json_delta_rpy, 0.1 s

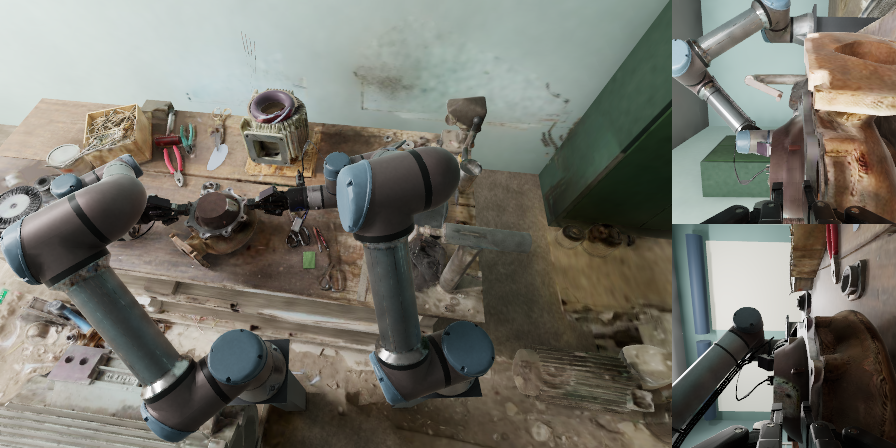R 459 283 122, -8 100 -1, 1 -1 -100, 17. L 448 489 120, 3 -100 0, 0 0 -100, 18. Camera -160 26 1009, 52 0 -85, -3 -100 -2

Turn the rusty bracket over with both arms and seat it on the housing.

{"right": {"position": {"x": 0.3, "y": -1.2, "z": 0.4}}, "left": {"position": {"x": 0.1, "y": -1.9, "z": -0.4}, "grip": 0.19}}
